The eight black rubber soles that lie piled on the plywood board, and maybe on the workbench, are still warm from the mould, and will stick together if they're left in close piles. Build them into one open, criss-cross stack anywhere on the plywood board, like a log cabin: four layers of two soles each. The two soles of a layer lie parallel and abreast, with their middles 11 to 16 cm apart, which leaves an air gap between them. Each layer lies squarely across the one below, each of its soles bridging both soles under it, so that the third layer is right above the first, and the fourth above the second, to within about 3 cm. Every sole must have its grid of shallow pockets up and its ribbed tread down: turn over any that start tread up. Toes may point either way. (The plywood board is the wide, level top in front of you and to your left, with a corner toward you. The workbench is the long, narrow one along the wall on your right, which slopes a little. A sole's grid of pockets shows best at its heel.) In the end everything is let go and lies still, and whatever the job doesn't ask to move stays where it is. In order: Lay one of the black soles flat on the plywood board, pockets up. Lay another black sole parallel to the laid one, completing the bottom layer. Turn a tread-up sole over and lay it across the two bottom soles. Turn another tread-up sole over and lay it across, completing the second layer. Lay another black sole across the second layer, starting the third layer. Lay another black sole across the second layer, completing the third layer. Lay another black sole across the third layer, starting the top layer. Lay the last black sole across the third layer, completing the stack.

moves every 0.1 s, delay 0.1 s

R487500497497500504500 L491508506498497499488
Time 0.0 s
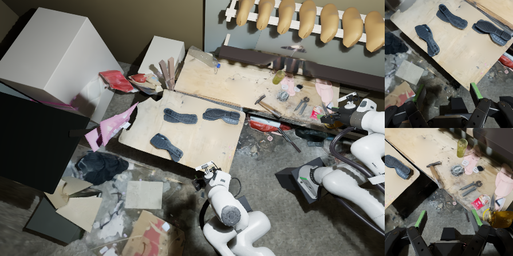C577 R678743325478587544590501544086e730700183 L515747248480589540591501542085e594698123

R475499495494500508500 L482516512497495497488
R463499492491499511500 L473524519495492496491
R457499492489499513500 L465529524494490495500
R454497493488499513500 L460530527493489494500
R466496497491500510500 L466521522495491495500
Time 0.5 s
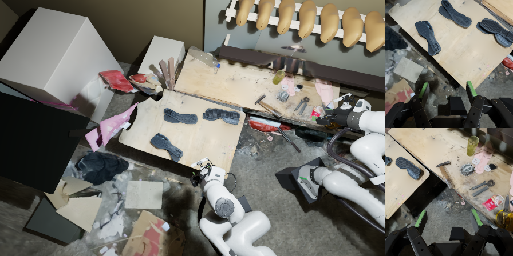C577 R668744322468587538589513544086e733699186 L511754251481591536588500547073e591691130

R466494498491500510500 L465520523495490495500
R465494498490500511500 L464520524495490495500
R459493497489500513500 L462523526495489495500
R467494500491500510500 L468518522496491496500
R465494500491500510500 L467521524495490496500
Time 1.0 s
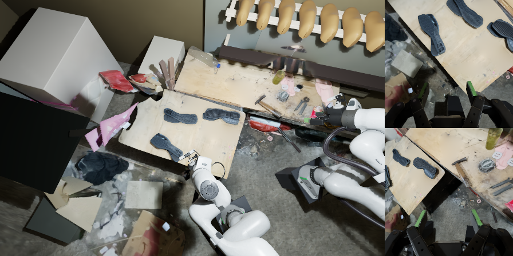C577 R656744318457586528585529543086e736695192 L500763258484595528583498555074e582679146

R463494500491501511500 L465522525495490495500
R458493499490501513500 L462524527495489495500
R466494501492501510500 L468519523496491496500
R465494501492500510500 L467521525496490496500
R463494500491500511500 L466522526496490495500
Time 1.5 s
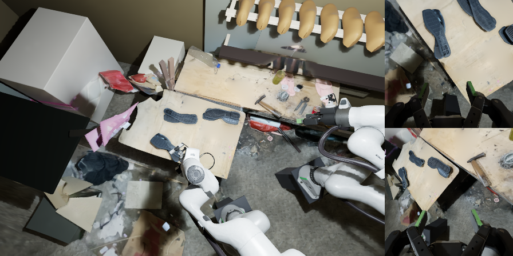C577 R644743316446582519580544540086e738691199 L491771264486597520578498563074e571673163

R458493499490500513500 L462524528496489495500
R466494500492500510500 L468519524497491496500
R469495501492501509500 L467522525497490495500
R472495502493501508500 L467523527497490495500
R471494502493501509500 L464525528496489494500
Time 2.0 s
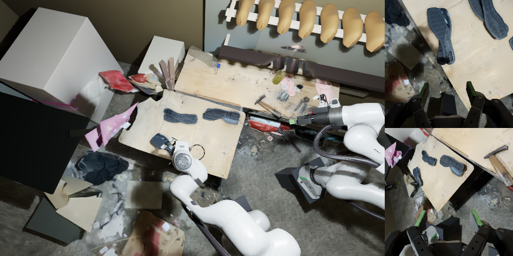C577 R632743313435575510573558535086e740687207 L480781272490599513571498571074e559673180

R477494503494501507500 L470519523496491495500
R484494504496501505500 L470521524496490495500
R491495506498501503500 L470521524495490494500
R494494506 L469521524495490494500
R495494506 L472519522496491494500
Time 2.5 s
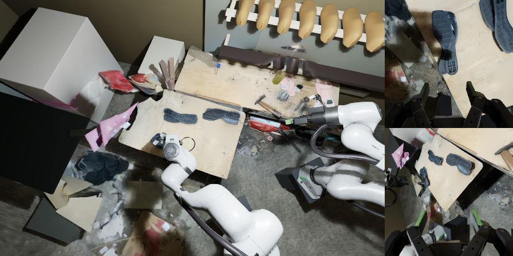C577 R627743313431572507570563532086e740686211 L471788278493599507564499577074e550676193

R495494506 L474517521496491495500
R496496505 L478514518497492495500
R496498504 L482510516498493496500
R498500502 L485507514498494496500
L488505511498495497500
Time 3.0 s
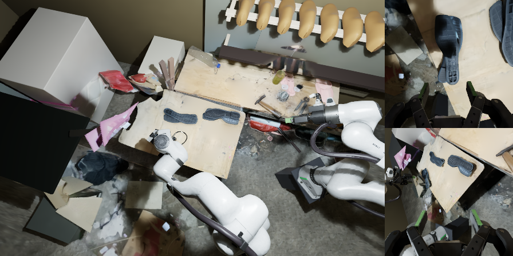C577 R626741314430571508570565531086e740685213 L464795283497600502558500581074e542681203

L489504510499495497500
L490503509499495497500
L491503508499495497500
L491503508499495497500
L493501507500496498500
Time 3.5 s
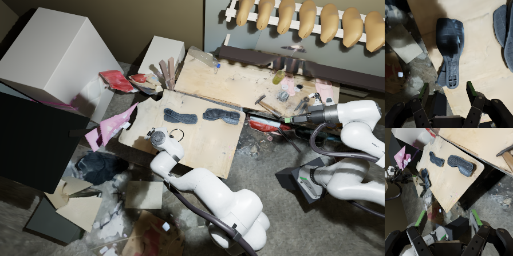C577 R626741314430571507570565531086e740685213 L461798286498600500556501583074e539684208

Re497500496 L495500506500497498500
Re497500496 L497498504500497498500
L498497503500497498500
L499496503500497498500
L499496503501498498500
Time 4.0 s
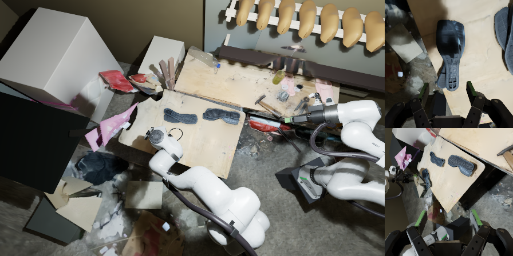C577 R625741314430571507569565531086e740685213 L459799287499600499555501584074e538685209

L499497502
L499499501
hold
hold
R501501498
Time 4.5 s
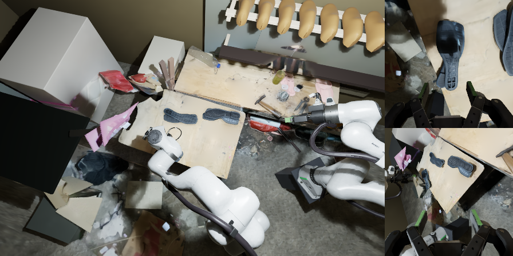C577 R626741315430571508570564531086e739685212 L459798287500600500553500585074e537685209

R500501498
R500501498
R500501498
hold
hold
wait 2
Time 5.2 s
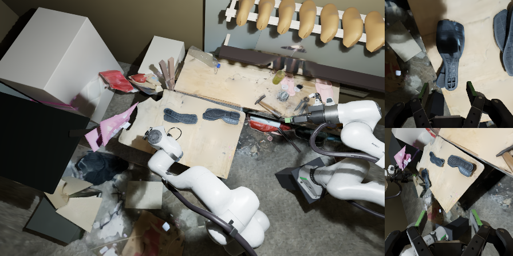C577 R626741314430571508570564532086e739685212 L459798287500600500553500585074e537686210

L504512502497501501500
L506525503495501501500
L509539504492502502500
L509548504489502504500
L507552505488502505500
L502538506491501506500
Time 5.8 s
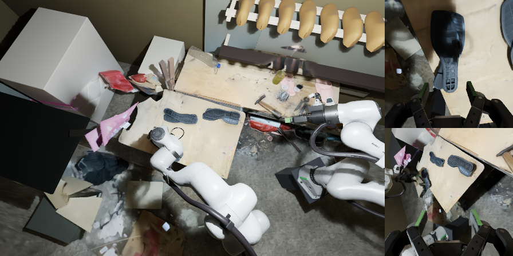C577 R626741314430571508570564532086e739685212 L463808287502600493556504583074e536689214

L498537506492501506500
L496538504493501507500
L494531502494501507500
L493531500496500506500
L492529499497500506500
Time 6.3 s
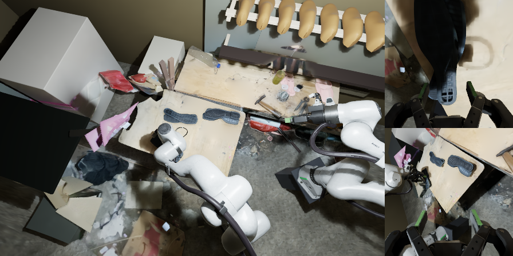C577 R626741314430571508570564532086e739685212 L467822289500599485558512581074e534695221

L490522498498499506500
L490517498499499505500
L491510499499499505500
L491504499499500505500
L491501500499500505500
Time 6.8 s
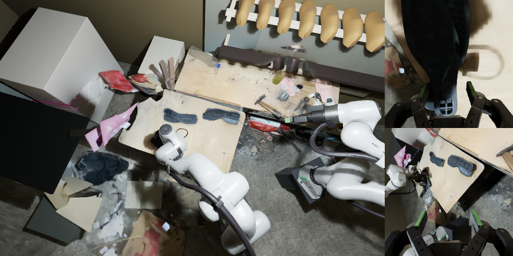C577 R626741314430571508570565532086e739685212 L466830288500599484557513581074e532698224

L492500500499500505500
L492500500499500505500
L492501499499500505500
L494501499499499504460
L497501500499499503460
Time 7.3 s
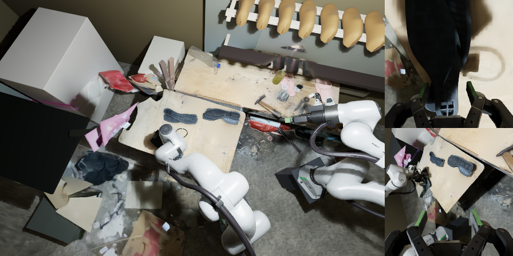C577 R626741314430571508570565532086e739685212 L465830288497599483557515581071e532699225

L499501500500500502460
L500500500500500501460
L502490502500500500460
L504479503500500500460
L518465505501499499460
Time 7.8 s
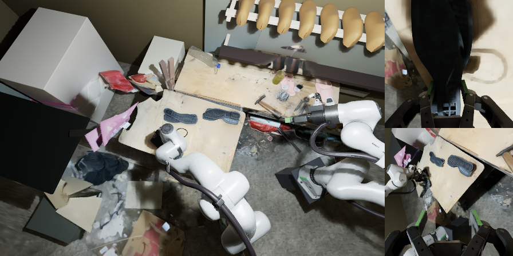C577 R626741314430571508570565531086e739685212 L464830289495598483556517581051e533698225

L532453506
L548446504502498498490
L560445501502497498490
L568447497502497497490
L570449495502497497490
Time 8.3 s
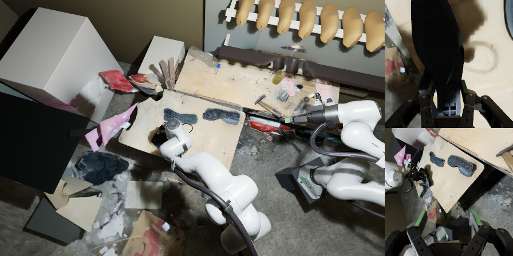C577 R626741314430571508570565531086e739685212 L474817294494599485555515582051e539692221

L567453493502497497490
L562457492502497497490
L544468489502498497490
L528479488501499497490
L515487487
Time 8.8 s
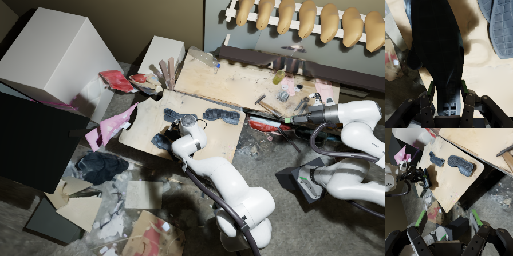C577 R626741314430571508570565531086e739685212 L493804297495599489553512584051e548683212

L509492488
L508493490
L507493491
L506492493
L505493495
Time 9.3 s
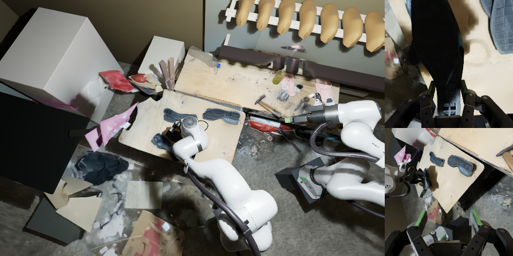C577 R626741314430571508570565531086e739685212 L495803294496599488552512584051e549682210

L504495498
L503499500
L502501501
L501503501
L500502502
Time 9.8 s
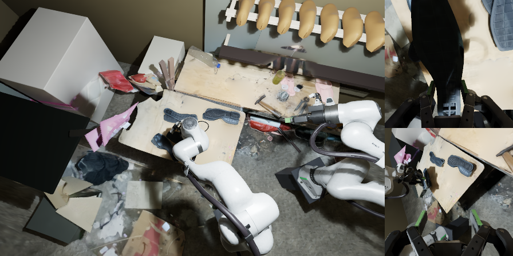C577 R626741314430571508570565531086e739685212 L496801293498599488552511585051e550681208

L499502502
L498501502
L498501502
L498501502
L498501502
L498501502
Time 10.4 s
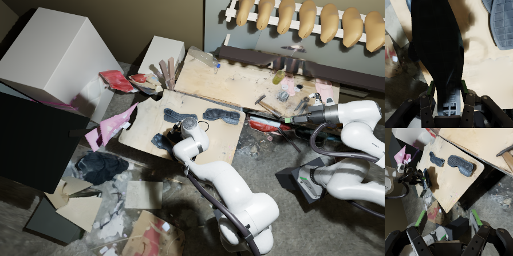C577 R626741314430571508570565531086e739685212 L497801293498599488552511585051e550681208

L510507504501499500490
L522514506
L534520508502497500490
L542525510503496501490
L546526510503495501490
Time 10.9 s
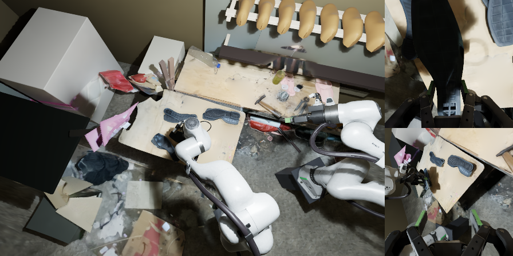C577 R626741314430571508570565531086e739685212 L502804294499599489553510584051e551681208

L535519507503496502490
L534519506503495502490
L535519507504495502490
L540521507504494501490
L533517506503495501490
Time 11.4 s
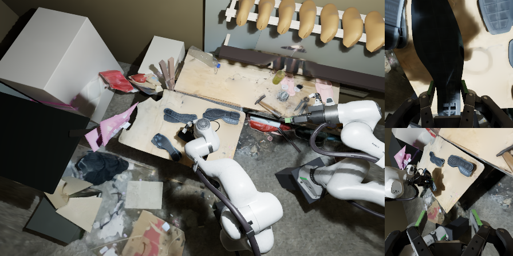C577 R626741314430571508570565531086e739685212 L517812297500600492550507586051e553681210

L535518506503495501490
L536520507503495501490
L541522508504495501490
L534519506503495501490
L535520506503495501490
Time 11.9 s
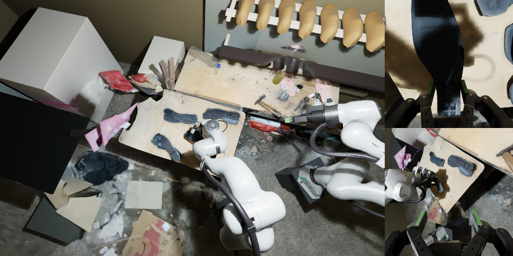C577 R626741314430571507570565531086e739685212 L529818299500600494548505588051e555682212

L536520507503495501490
L540522508504494501490
L538529507503495501490
L532534506503496501490
L520535504502496501490
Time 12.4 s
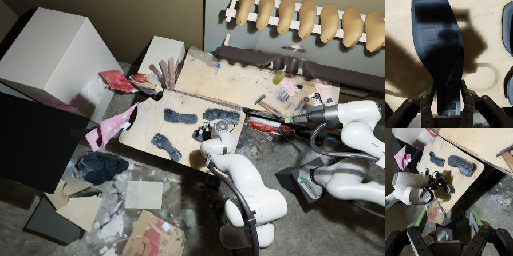C577 R626741314430571507570565531086e739685212 L542826302500600497545502589051e557684216

L510533503502497501490
L504526502501497501490
L503519502501497501490
L502510503502497501490
L502504505502498501490
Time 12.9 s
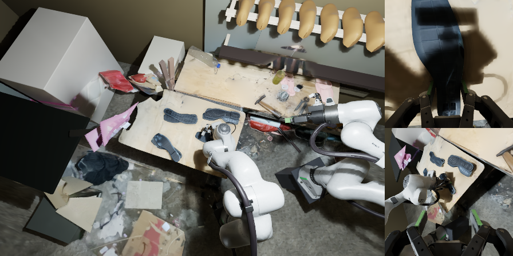C577 R626741314430571507570565531086e739685212 L545836301501600497544502590051e557688222

L502502504502498501490
L502502504
L502502504
L502502503
L502502502501498501519
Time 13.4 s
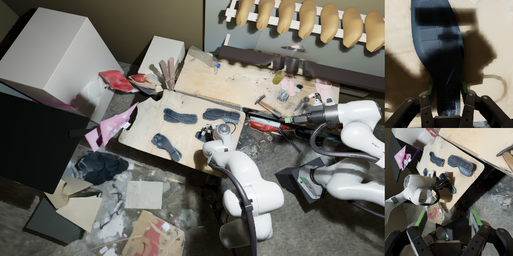C577 R626741314430571507570565531086e739685212 L545836302501600498544501590051e557688223

L502501501500499501519
L500489501500499501519
L497476502500500501512
L483472508500500501507
L470471512
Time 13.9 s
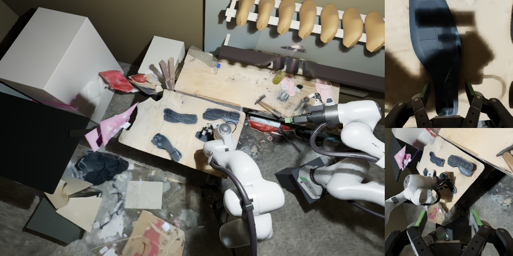C577 R626741314430571507570565531086e739685212 L545835304500600500542500591070e558688223

L463474514
L458481516
L455487517497502499500
L454492519497502499500
L454497521497503499500
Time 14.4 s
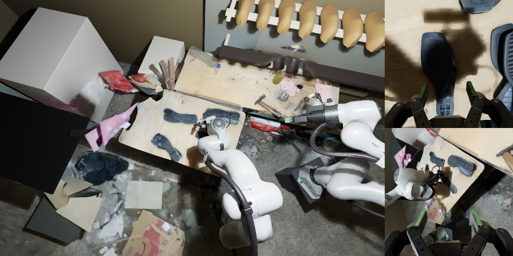C577 R626741314430571507570565531086e739685212 L531826311498600501540500592074e555688222

L454500523497503498500
L455501523497503498500
L455499524498503498500
L454497524498503498500
L455496524498502498500
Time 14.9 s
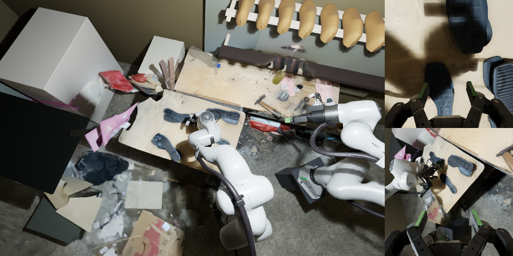C577 R626741314430571507570565531086e739685212 L517825319498600501540500592074e550692226

L455492524498502498500
L455490524498502498500
L456488524497503498500
L457484523497503497500
L457482523498503497500
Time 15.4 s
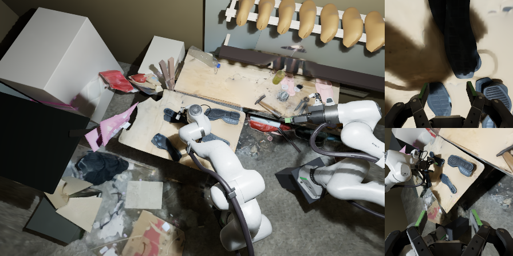C577 R626741314430571507570565531086e739685212 L501820329497600501540500592074e544699231

L458480522498503497500
L452474524498502498500
L448469527498502498500
L447468528498502498500
L447469528499503498500
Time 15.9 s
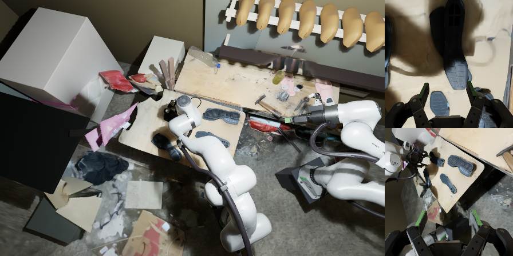C577 R626741314430571507570565531086e739685212 L487810337498600501540500592074e539705235

L462482520499503497500
L475493512499503497500
L487501505498502497500
L493503501498502498500
L495502499498502498500
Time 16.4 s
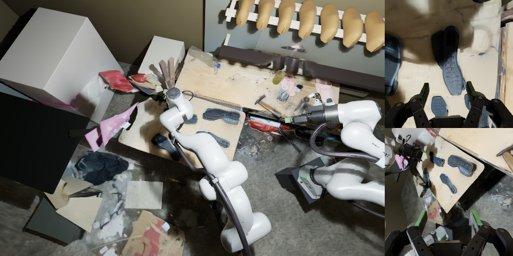C577 R626741314430571507570565531086e739685212 L477804343498600501540500592074e534714239

L496500497499502498500
L496499497499502498500
L496499497
L497500497
hold
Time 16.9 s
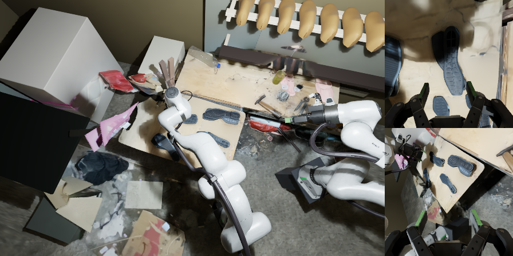C577 R626741314430571507570565531086e739685212 L475804343499600500542501591074e533716239

hold
L503500500
L503500501
L502500501
hold
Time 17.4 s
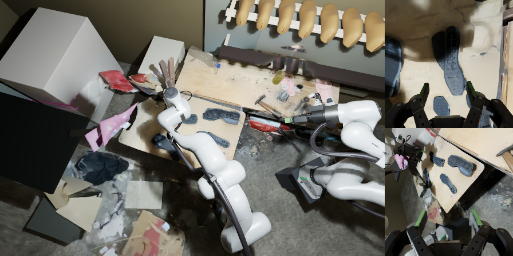C577 R626741314430571507570565531086e739685212 L475804343500600500542500591074e533716239

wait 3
L498512502
L496525505499500500500
L494538509498500500500
L492547513
L490551516498500500500
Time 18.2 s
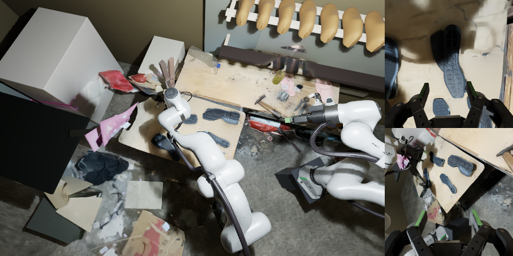C577 R626741314430571507570565531086e739685212 L475810343501600498542502591074e532720241

L491537514
L490536513
L491537512499500500500
L492529510
L494528508
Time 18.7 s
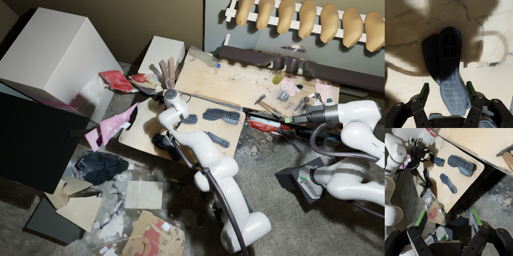C577 R626741314430571507570565531086e739685212 L474826346501600495543504590074e529735245

L495527507
L497521505
L498516504
L498508504
L498503505
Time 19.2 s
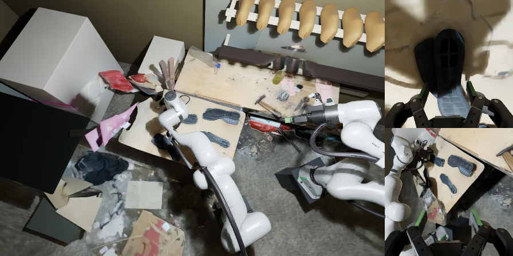C577 R626741314430571507570565531086e739685212 L473835347502600494543504590074e528744247

L498500505
L499500504
L499500503
L500501503
L500501503501500501460
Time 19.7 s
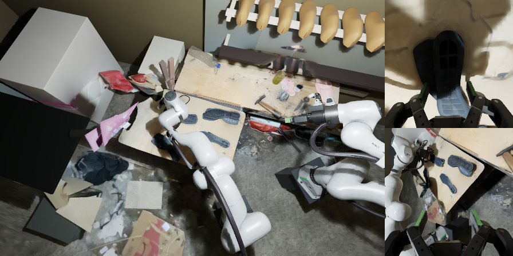C577 R626741314430571507570565531086e739685212 L472835347501600495543504590074e528746247

L499501502500500501460
L499501501500499501460
L499500501500499501460
L500489500500499501460
L500478499500499501460
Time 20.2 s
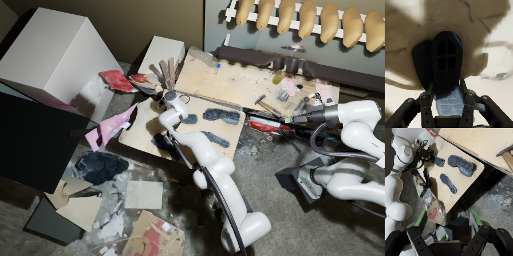C577 R626741314430571507570565531086e739685212 L472835348501600495543504590050e528746247

L506467490500500501460
L509466486
L518458472
L529456457
L537453444
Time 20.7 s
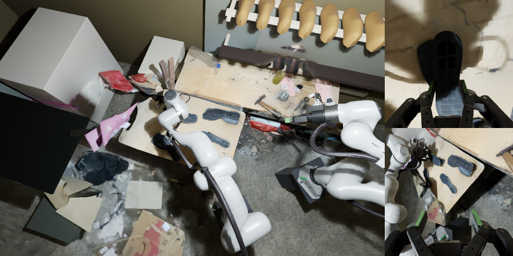C577 R626741314430571507570565531086e739685212 L473827348500600498542502591050e529736245

L534463447
L539468436496500499490
L540472430497500500490
L539469431
L531472443
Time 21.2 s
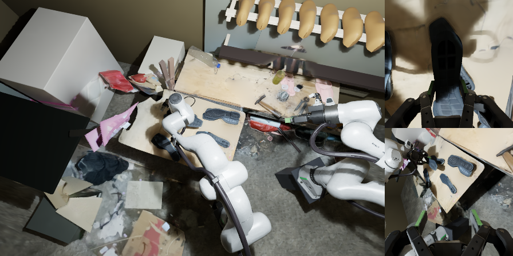C577 R626741314430571507570565531086e739685212 L482815337501600498543501590050e535712238

L529469444
L520478456
L514485465
L508491474
L504495480
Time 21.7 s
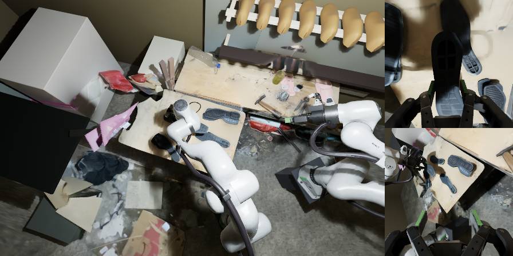C577 R626741314430571507570565531086e739685212 L489808325502600497543501590050e540698229

L503496484
L502496486
L502496486
L502497488
L501500491
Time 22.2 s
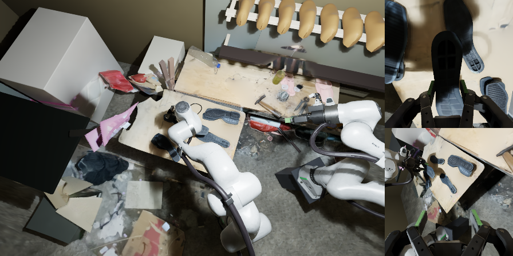C577 R626741314430571507570565531086e739685212 L490806322500600497543502590050e542695226

L500502495
L499503499
L499503501
L499502503
L499501503
